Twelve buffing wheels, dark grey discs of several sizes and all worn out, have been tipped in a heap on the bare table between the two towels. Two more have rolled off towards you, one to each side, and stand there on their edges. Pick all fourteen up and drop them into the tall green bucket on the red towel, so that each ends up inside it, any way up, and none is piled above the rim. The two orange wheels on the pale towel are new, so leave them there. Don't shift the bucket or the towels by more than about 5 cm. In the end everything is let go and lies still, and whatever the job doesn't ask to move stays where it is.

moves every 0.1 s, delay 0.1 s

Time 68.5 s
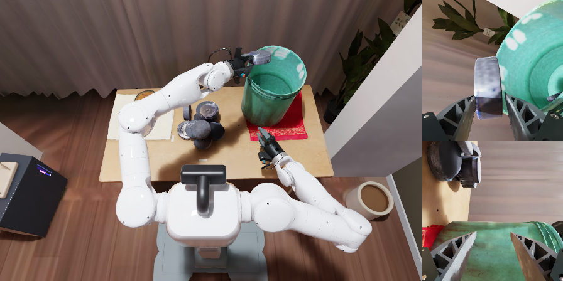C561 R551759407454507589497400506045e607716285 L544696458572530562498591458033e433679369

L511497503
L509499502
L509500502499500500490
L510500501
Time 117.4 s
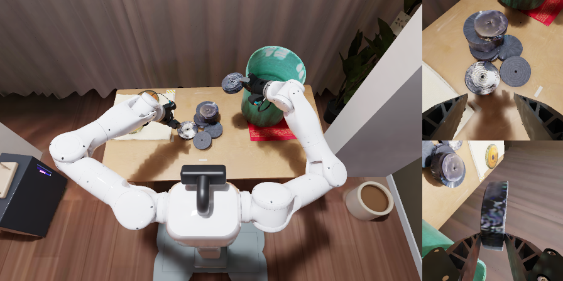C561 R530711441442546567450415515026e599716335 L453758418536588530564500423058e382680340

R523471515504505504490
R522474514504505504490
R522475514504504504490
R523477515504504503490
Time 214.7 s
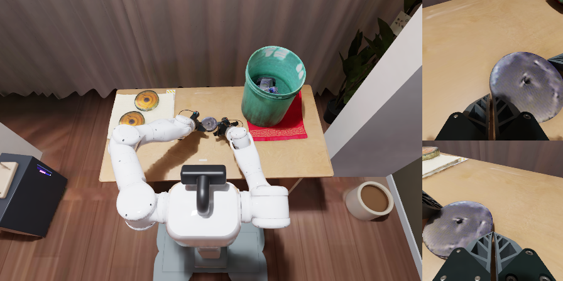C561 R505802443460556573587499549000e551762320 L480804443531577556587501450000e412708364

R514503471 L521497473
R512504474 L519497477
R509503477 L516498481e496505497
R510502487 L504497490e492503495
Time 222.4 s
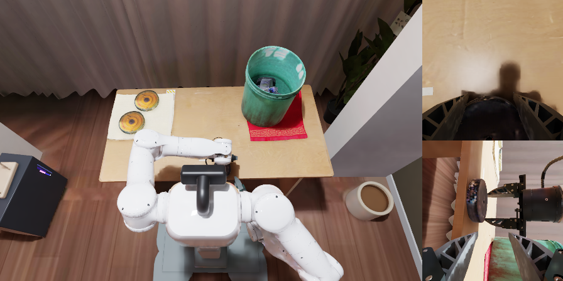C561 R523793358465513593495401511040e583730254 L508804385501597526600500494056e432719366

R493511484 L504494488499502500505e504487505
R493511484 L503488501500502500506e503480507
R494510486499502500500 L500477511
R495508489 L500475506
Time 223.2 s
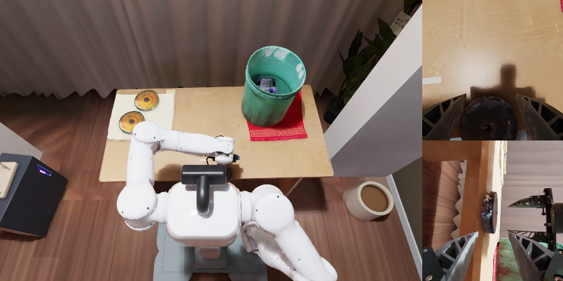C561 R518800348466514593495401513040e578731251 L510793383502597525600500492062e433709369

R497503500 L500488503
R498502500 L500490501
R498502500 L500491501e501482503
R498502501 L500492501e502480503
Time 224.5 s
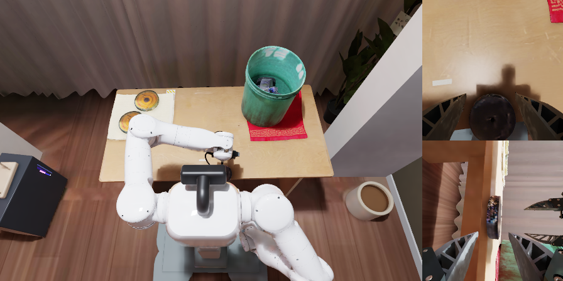C561 R516802350465515592495401514040e577734253 L508784384503597526599500489062e430699370

R492501523501495500500 L478478515503509498500
R492502521 L474482517503510498500
R493502518 L472484518504510499500
R495501511500500501460 L472488518504510499500
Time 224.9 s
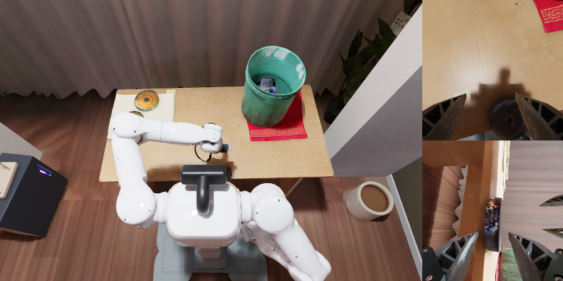C561 R513803359460514591494401513040e577739258 L500775390509595528597498475062e418693368

R497501506500500501460 L471490517503509498500
R498501502500500500474 L481494510501504499500
R499501501500500500479 L483495509501504500500
R500501500499500500479 L483495510502507499500
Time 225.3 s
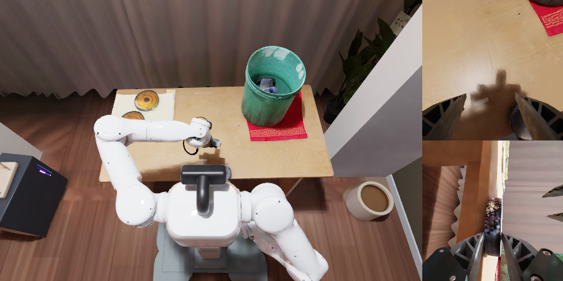C561 R512803361460514591494401512020e576741259 L491772395514594530593498464062e407690363

R500501500499500500479 L481495512502505499500
L489498506501503500500
L491498505501503500500
L491498505501504500500
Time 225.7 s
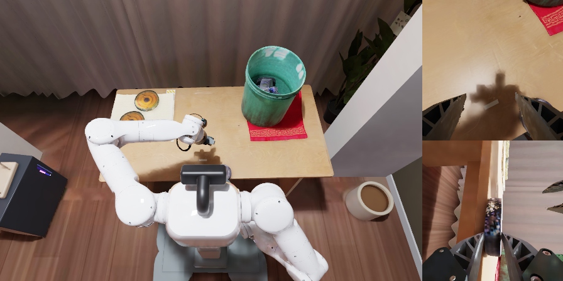C561 R511803361460514591494401513020e576741259 L485770399517594531590498457062e401689359

L490498506501502499500
L492499505501502499500
L492499504
L493499503501502500500
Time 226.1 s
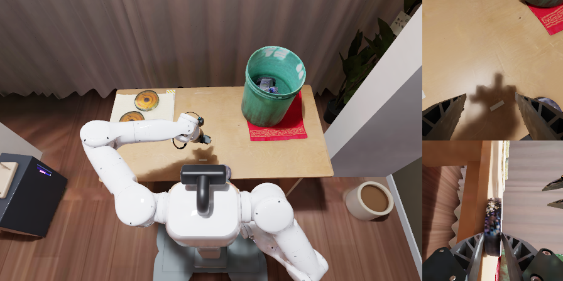C561 R511803361460514591494401513020e576741259 L482770401519593531588497453062e397689357

L493498504501503500500
L493499503
L496499503
L498500501
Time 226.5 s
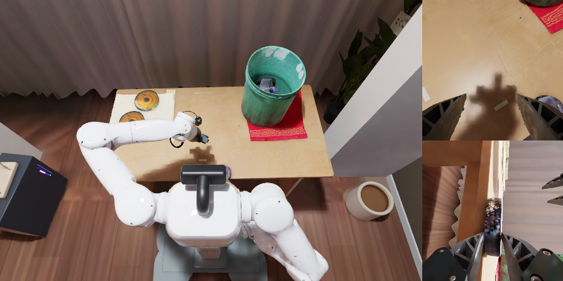C561 R511803361460514591494401513020e577740259 L480769402520593532587498451062e395688355

hold
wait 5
R502489503
R503477506
R506462515503499500490
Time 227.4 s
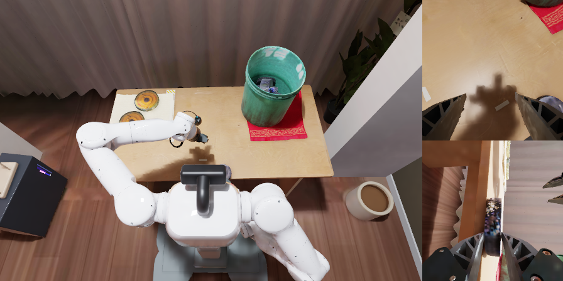C561 R512802362460516590494401515020e578739259 L479769402520593532587498451062e395688355

R507451523505497501490
R509446529506494502490
R508445530507491503490
R508444531509489503490
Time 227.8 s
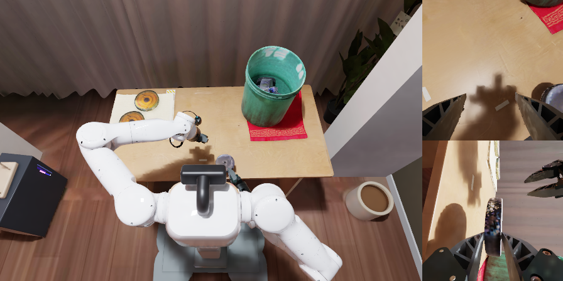C561 R515785370455513588495401512021e587733262 L479769402520593532587498451062e395688355

R508444531510488503490
R508444532509489503490
R507444532509489503490
R506444532508490503490e514493522
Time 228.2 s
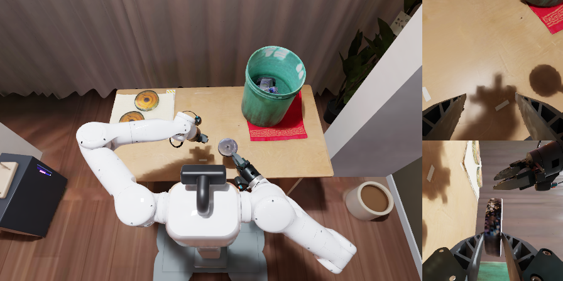C561 R520763384440502580500400502021e598727273 L479769402520593532587498451062e395688355

R507444532507492503490e511495521
R507443532505496503490
R507444532504497502490
R506443531503500501490
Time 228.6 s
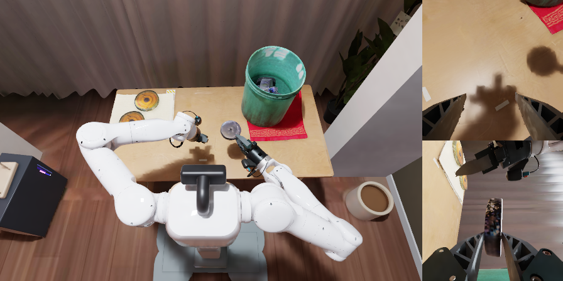C561 R523747395434498575503400500021e602724280 L479769402520593532587498451062e395688355

R508444532502503500490
R508444531501506499490
R510445532500509497490
R510445532498511497490
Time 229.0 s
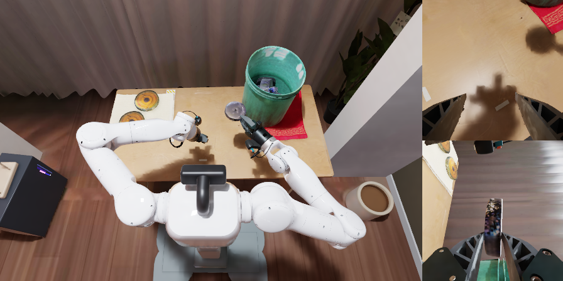C561 R528728409440502580502400504021e606721289 L479769402520593532587498451062e395688355

R511445532497513496490
R512448531497514495490
R513452530497514495490
R515458528497513495490e499493539
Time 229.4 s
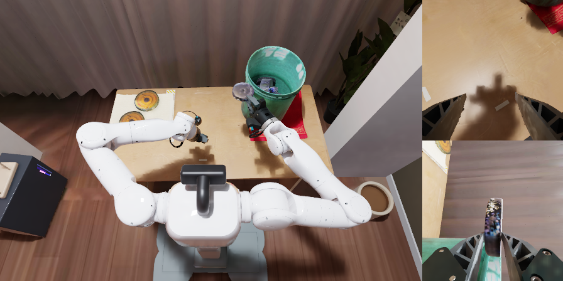C561 R535712423461517590498402517021e609714304 L479769402520593532587498451062e395688355

R517459528498513496490
R516462527500512498490
R515466525500511499490
R518474523498511499490
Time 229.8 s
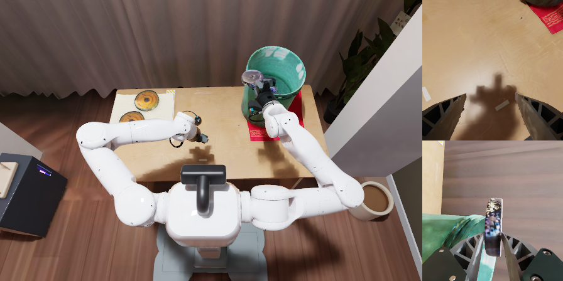C561 R544703434480527594496404527021e607714318 L479769402520593532587498451062e395688355

R519478523498510499490
R522483523498510499490
R523487523498510499490
R523491521499508499490
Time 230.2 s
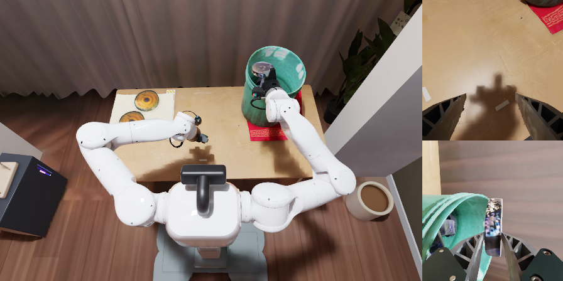C561 R553700442494533594498406533021e604714327 L479769402520593532587498451062e395688355

R524494520500506500490
R514496512501503500526
R503495505502501500526
R497494501502500500521
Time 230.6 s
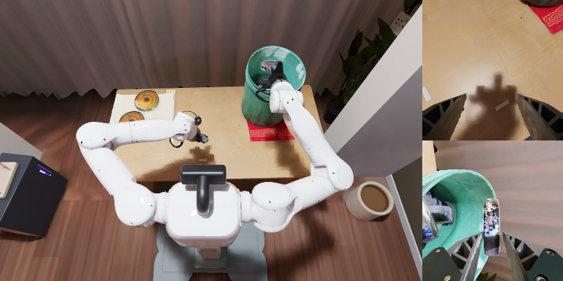C561 R561700447501536593500407536033e602713331 L479769402520593532587498451062e395688355

R497494501
R498495501
R498495501
R498496501
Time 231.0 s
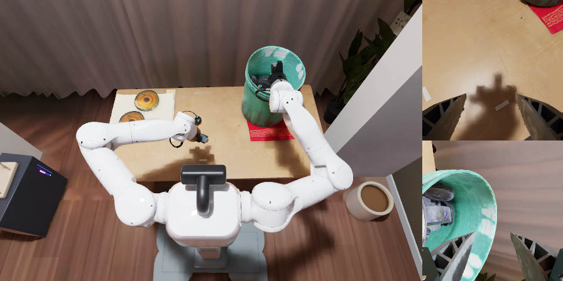C561 R561699448501535594500406535045e602712331 L479769402520593532587498451062e395688355

R499488490501500500535
R499480479501500500535
R502470470501500499522
R502466466500500499505
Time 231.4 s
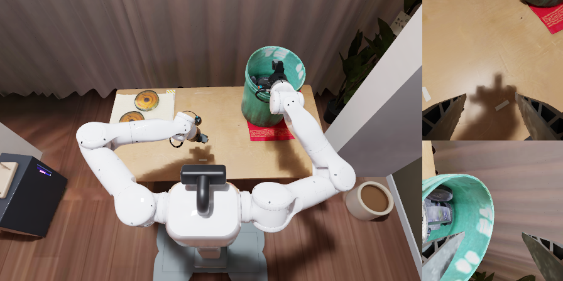C561 R560694442500535594500406535077e604711329 L479769402520593532587498451062e395688355

R503467468
R502470472
R502484485
R501493495
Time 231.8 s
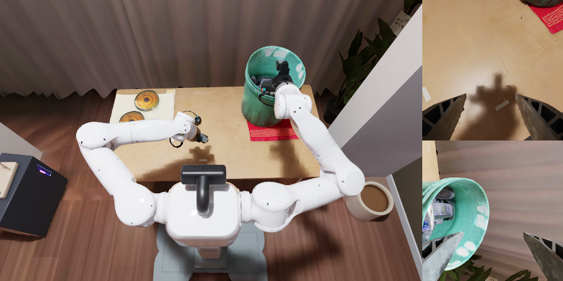C561 R560682430501535594500406535079e607705325 L479769402520593532587498451062e395688355

R501499499
hold
hold
hold
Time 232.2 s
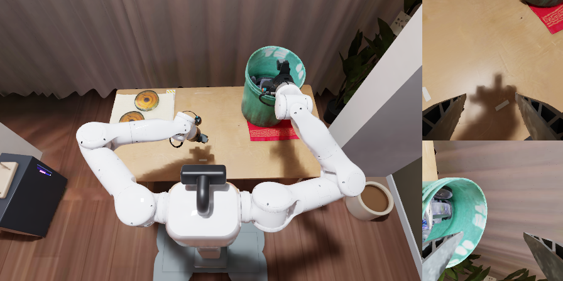C561 R560682430501535594500406535079e607705325 L479769402520593532587498451062e395688355

hold
hold
hold
hold
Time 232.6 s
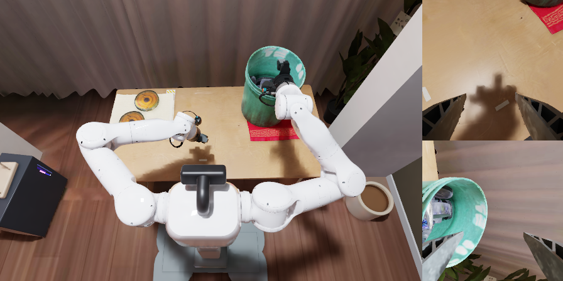C561 R560682430501535594500406535079e607705325 L479769402520593532587498451062e395688355

hold
hold
hold
hold
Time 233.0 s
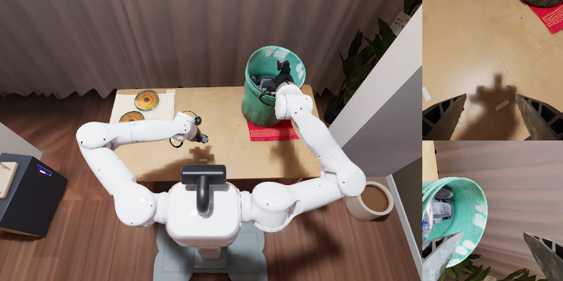C561 R560682430501535594500406535079e607705325 L479769402520593532587498451062e395688355

done
